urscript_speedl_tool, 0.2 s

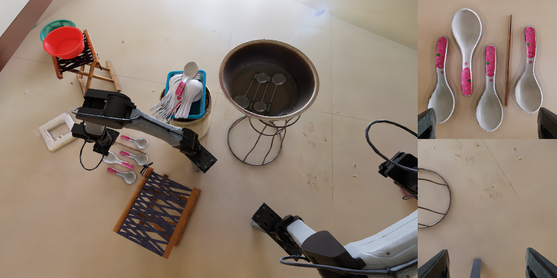R 487 501 92, 31 90 31, 73 -2 -68, 59. L -504 919 315, -27 96 10, 32 0 95, 80. Camera 1169, 0 94 35, 100 0 0

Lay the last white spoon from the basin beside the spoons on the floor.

halt
